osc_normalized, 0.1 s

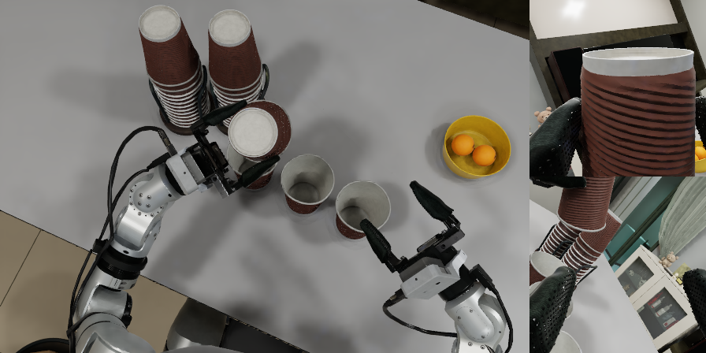R 312 -92 280, 48 87 12, 62 -43 65, 75. L 329 106 313, 63 -64 44, -53 -77 -35, 70. Camera 67 -16 961, 31 13 -94, 38 -92 0

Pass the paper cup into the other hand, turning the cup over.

[-0.038, 0.086, -0.003, 0.002, 0.029, 0.098, -0.92, -0.031, -0.124, -0.064, 0.046, -0.059, -0.147, -0.72]
